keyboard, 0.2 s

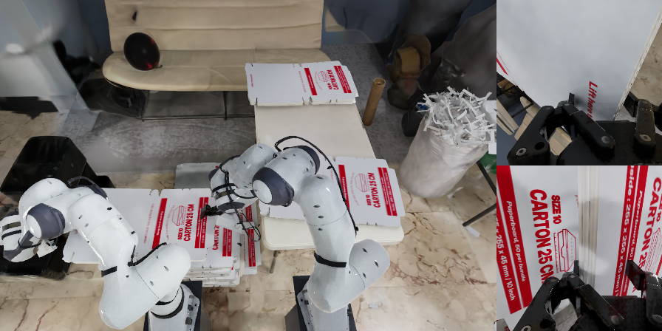R -184 1243 547, -63 77 -2, -77 -63 0, 67. L -759 1244 513, 57 71 41, -77 63 -3, 69. Camera 1152, 0 82 57, 100 -1 0

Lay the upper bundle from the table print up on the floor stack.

R> a2 f28 s1 x40 L> a2 f27 s1 x40
